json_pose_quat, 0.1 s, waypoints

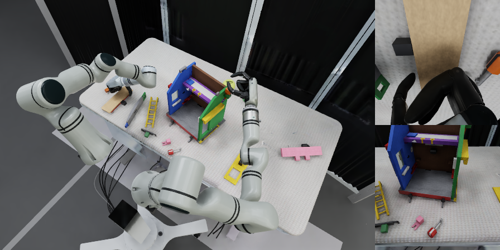R 489 -104 308, -9 94 34, 98 2 21, 25, tips -16 97 109, -32 119 134, -29 87 77, -41 86 60, -60 81 54. L 372 412 15, 35 -6 -93, -3 100 -7, 76, tips 22 80 128, 42 143 142, 36 84 80, 48 85 63, 64 81 53. Camera -136 -338 976, 46 31 -83, 57 -82 0
{"right": {"position": [0.489, -0.104, 0.308], "rotation": [0.541, -0.336, -0.465, -0.615], "gripper": 0.025, "thumb": [-0.016, 0.097, 0.109], "index": [-0.032, 0.119, 0.134], "middle": [-0.029, 0.087, 0.077], "ring": [-0.041, 0.086, 0.060], "little": [-0.060, 0.081, 0.054]}, "left": {"position": [0.372, 0.412, 0.015], "rotation": [0.179, -0.020, 0.983, -0.032], "gripper": 0.076, "thumb": [0.022, 0.080, 0.128], "index": [0.042, 0.143, 0.142], "middle": [0.036, 0.084, 0.080], "ring": [0.048, 0.085, 0.063], "little": [0.064, 0.081, 0.053]}}

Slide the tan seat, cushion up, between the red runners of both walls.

{"right": {"position": [0.490, -0.104, 0.308], "rotation": [0.541, -0.337, -0.465, -0.615], "gripper": 0.031, "thumb": [-0.016, 0.097, 0.108], "index": [-0.032, 0.118, 0.133]}, "left": {"position": [0.372, 0.413, 0.015], "rotation": [0.180, -0.020, 0.983, -0.032], "gripper": 0.040, "thumb": [0.021, 0.085, 0.123], "index": [0.043, 0.134, 0.141]}}
